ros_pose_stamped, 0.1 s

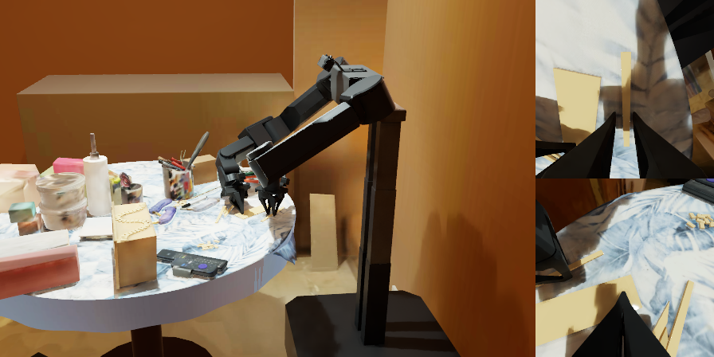R 381 -14 16, -24 71 -66, 94 33 2, 0. L 276 -3 13, 0 -1 -100, -77 63 -1, 24. Camera 476 1786 796, -10 -93 -34, -99 10 0
right_pose: {position: {x: 0.3809, y: -0.0143, z: 0.0160}, orientation: {x: -0.525, y: -0.744, z: -0.246, w: 0.332}}
right_gripper: {position: 0.0000}
left_pose: {position: {x: 0.2761, y: -0.0033, z: 0.0126}, orientation: {x: 0.429, y: -0.903, z: 0.004, w: 0.002}}
left_gripper: {position: 0.0238}

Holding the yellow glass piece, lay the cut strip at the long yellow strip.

right_pose: {position: {x: 0.3801, y: -0.0158, z: 0.0120}, orientation: {x: -0.531, y: -0.744, z: -0.238, w: 0.328}}
left_pose: {position: {x: 0.2764, y: -0.0011, z: 0.0088}, orientation: {x: 0.431, y: -0.902, z: -0.001, w: 0.002}}
left_gripper: {position: 0.0220}
